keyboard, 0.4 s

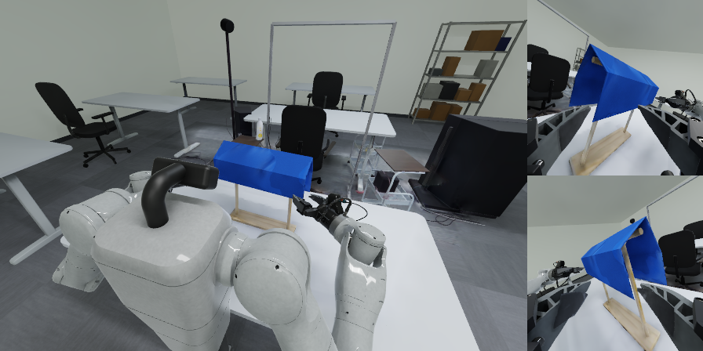R 142 476 606, -51 1 86, 82 31 48, 79. L -225 473 770, 93 0 35, 34 -31 -89, 79. Camera 773, 0 53 85, 100 0 0

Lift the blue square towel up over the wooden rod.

R> a12 r1 w19 L> d22 r1 w7
